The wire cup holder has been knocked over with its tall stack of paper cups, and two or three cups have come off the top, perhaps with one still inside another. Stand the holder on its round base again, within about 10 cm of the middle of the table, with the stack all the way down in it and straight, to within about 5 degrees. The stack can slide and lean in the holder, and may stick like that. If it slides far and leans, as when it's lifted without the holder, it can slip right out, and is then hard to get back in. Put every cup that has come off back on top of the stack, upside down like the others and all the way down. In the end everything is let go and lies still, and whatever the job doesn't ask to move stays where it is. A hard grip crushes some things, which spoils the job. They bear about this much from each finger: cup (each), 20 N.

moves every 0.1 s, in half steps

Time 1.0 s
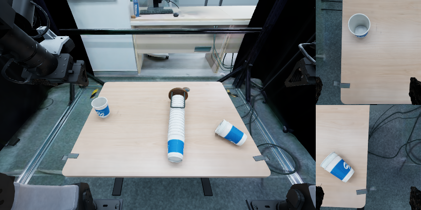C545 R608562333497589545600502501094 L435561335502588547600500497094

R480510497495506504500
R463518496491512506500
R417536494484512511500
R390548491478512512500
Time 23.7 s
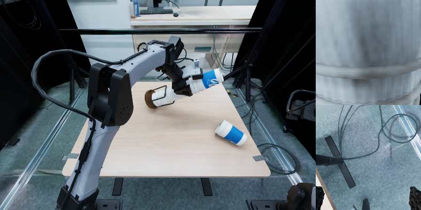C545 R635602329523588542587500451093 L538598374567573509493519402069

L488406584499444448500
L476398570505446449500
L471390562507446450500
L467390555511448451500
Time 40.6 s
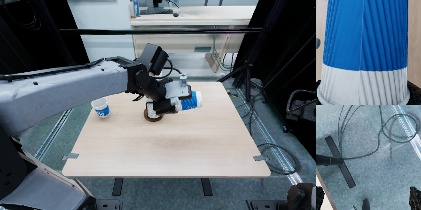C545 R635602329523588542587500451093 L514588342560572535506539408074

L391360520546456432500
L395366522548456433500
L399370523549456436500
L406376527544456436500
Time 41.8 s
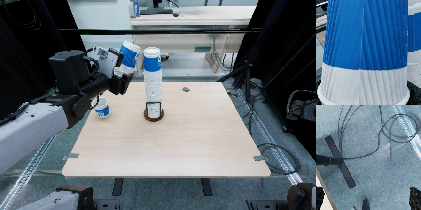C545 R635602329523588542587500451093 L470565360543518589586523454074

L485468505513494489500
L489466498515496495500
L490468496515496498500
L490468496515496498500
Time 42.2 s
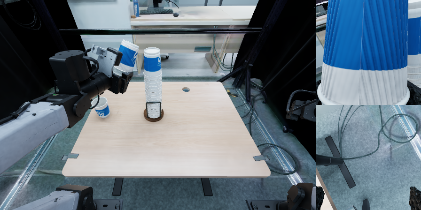C545 R635602329523588542587500451093 L469564361542517589587521455074

L490468496515496498500
L491474495513498498500
L493480493510498499500
L495484492507498500500
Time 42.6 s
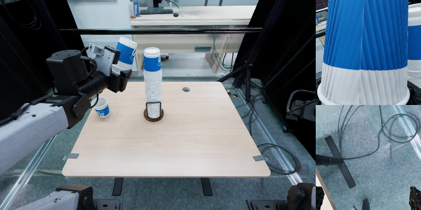C545 R635602329523588542587500451093 L468562361542512590587523457074

L500488493
L499494497
hold
L502506501
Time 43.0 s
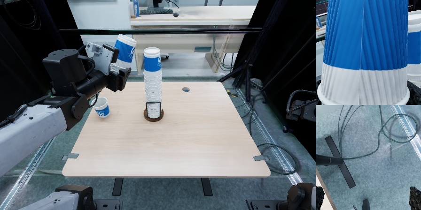C545 R635602329523588542587500451093 L468560361541510591588523458074

L502506501
L502506501
L503506499
L503506499
L502506501
L500504500
L500504500
hold
L504474505512498496500
L507444511524496491500
L514406516541494483500
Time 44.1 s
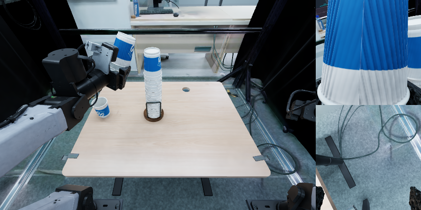C545 R635602329523588542587500451093 L468557361540505592589524460074

L526380518552496476500
L537372527553496467500
L543366533555498461500
L555380541546500456500
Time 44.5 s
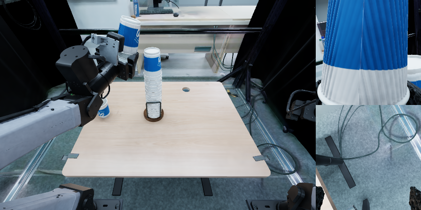C545 R635602329523588542587500451093 L476547366540484590591520463074

L560390544538500453500
L565416535529502457500
L561442530519502462500
L552466522513500468500
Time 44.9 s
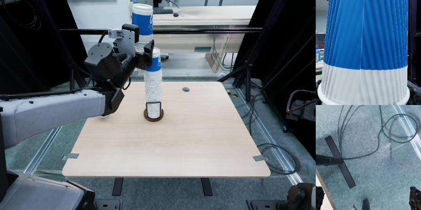C545 R635602329523588542587500451093 L489542372539470587592507461074

L545478518507500474500
L533486511506500478500
L526488507508500484500
L513492506508500486500
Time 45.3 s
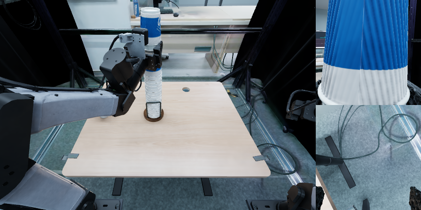C545 R635602329523588542587500451093 L496544374538468587592500460074

L507500504508500491500
L501508503509498494500
L502518501508498495500
L502534501505500496500
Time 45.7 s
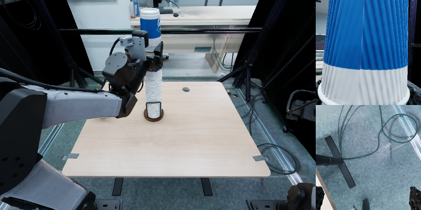C545 R635602329523588542587500451093 L496545374536464586592498461074

L502544501505500496500
L502552501
L503558499
L502564501503500499500
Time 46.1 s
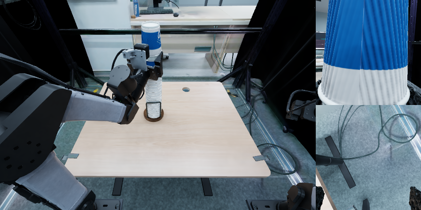C545 R635602329523588542587500451093 L496555374536464586592498461074

L502564501
L503554502500500500500
L503546502499500502500
L503528502
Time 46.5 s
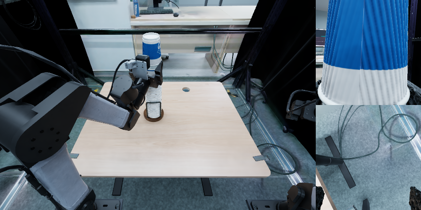C545 R635602329523588542587500451093 L496562374536464586592498461074

L503520502
L504520505
L504520505
L504520505
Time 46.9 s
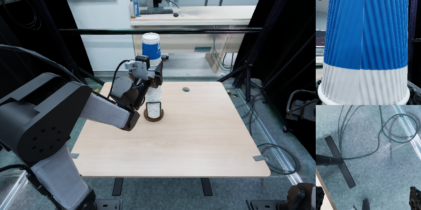C545 R635602329523588542587500451093 L496562374536463586592498461074

L504520505
L504520505
L504520505
L504520505493500503500
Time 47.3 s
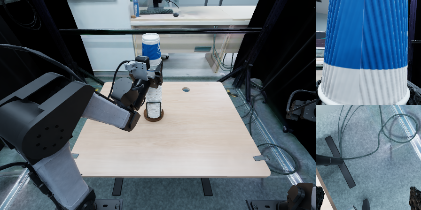C545 R635602329523588542587500451093 L496562374536462585592498461074

L504520505493500503500
L504520505493500503500
L503518507493500503500
L503518507493500503500
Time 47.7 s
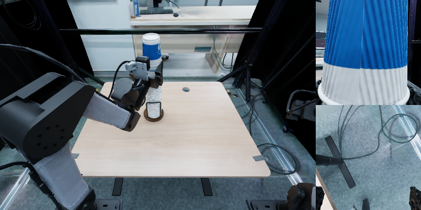C545 R635602329523588542587500451093 L496563374536462585592498460074

L501518506493500503500
L501516506493500503500
L501516506493500503500
L501514506
L501510503
L501510503
L501508503
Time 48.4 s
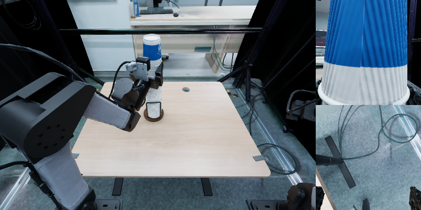C545 R635602329523588542587500451093 L496564374536463586592498460074

L502506501
hold
hold
hold
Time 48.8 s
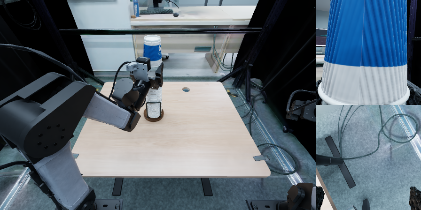C545 R635602329523588542587500451093 L496564374536464586592498461074

hold
hold
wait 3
L498496499503500499520
L498496499503500499520
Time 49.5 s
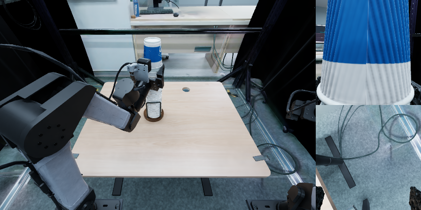C545 R635602329523588542587500451093 L497568375537470588592498461087

L499486497507500497512
L497458493514500492500
L496450491517500492500
L494452491517500492500
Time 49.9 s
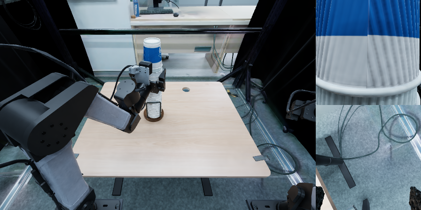C545 R635602329523588542587500451093 L497571375537472589592498461093

L491454476514502492500
L491458461510506492500
L490472452499516490500
L487482445489526487500
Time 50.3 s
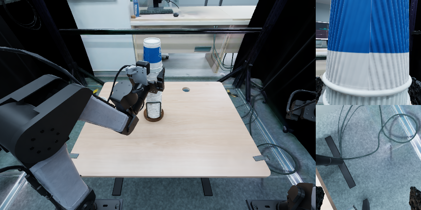C545 R635602329523588542587500451093 L496568371538470587591496459093

L487512445463544480500
L482548449439556474500
L454578453411556462500
L437598454392552450500
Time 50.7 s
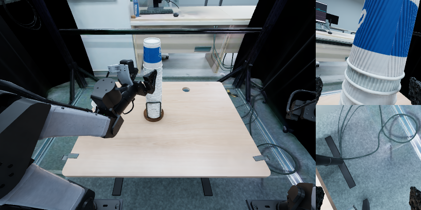C545 R635602329523588542587500451093 L487569365550482585580473447093

L423610457378538439500
L419614460370528432500
L420616463366516425500
L415610467365506422500
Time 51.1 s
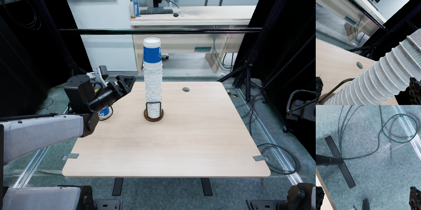C545 R635602329523588542587500451093 L468583363554513583561425473093

L416584472371494416500
L418560473379486414500
L422556474383482412500
L423564472381478411500
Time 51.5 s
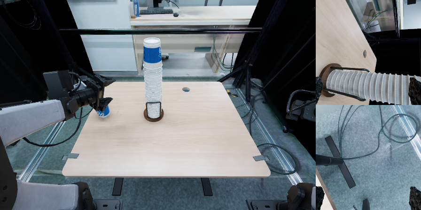C545 R635602329523588542587500451093 L450591363553536577527407525093

L427562469383476407500
L433552468386472407500
L439542465393472404500
L445536464395472400500
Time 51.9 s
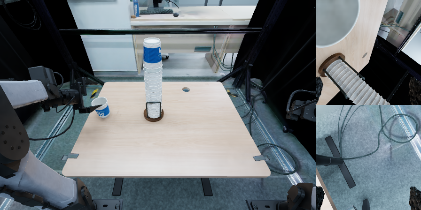C545 R635602329523588542587500451093 L434599364557551565484429569093

L448532466402472400500
L451526472406472400500
L460522478423476411500
L467516482436480421500
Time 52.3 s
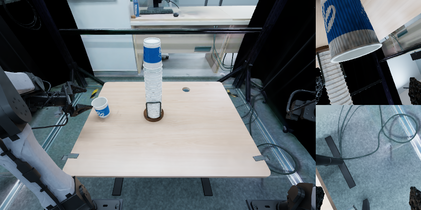C545 R635602329523588542587500451093 L420606365566551555454470583093

L483508482451484435500
L492500486462488446500
L506490483474492458500
L513484482481494465500
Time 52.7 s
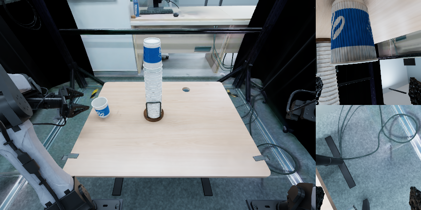C545 R635602329523588542587500451093 L416609366571548552446489584093

L516484482486496470500
L516484486488496474500
L513486487489496477500
L512486488489496477500
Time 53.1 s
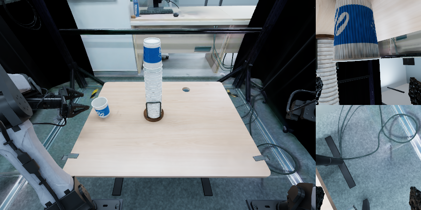C545 R635602329523588542587500451093 L416608365572547551445492583093

L512488488489496479500
L511492490492498483500
L508494491493498489500
L507498493495500492500
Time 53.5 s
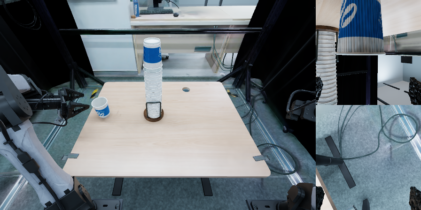C545 R635602329523588542587500451093 L417607364575543551444499583093

L503500495
hold
hold
hold
